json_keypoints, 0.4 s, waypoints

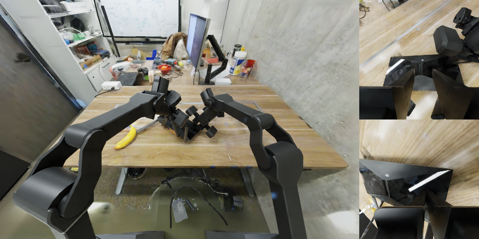R 498 -53 41, 19 41 -89, -61 -67 -43, 0. L 506 49 148, 58 -39 -72, -66 -74 -14, 30. Camera 84 27 539, 69 1 -72, 0 -100 -1
{"right": {"points": [474.7, -101.2, 148.1, 504.0, -45.8, 45.3, 491.8, -59.2, 36.6]}, "left": {"points": [435.8, 95.3, 233.4, 489.2, 30.6, 144.0, 522.1, 67.4, 151.0]}}

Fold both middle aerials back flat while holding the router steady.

{"right": {"points": [476.1, -100.1, 142.7, 503.0, -44.6, 39.3, 490.6, -58.2, 30.7]}, "left": {"points": [398.7, 131.1, 222.0, 446.9, 70.4, 127.0, 480.4, 107.6, 133.6]}}
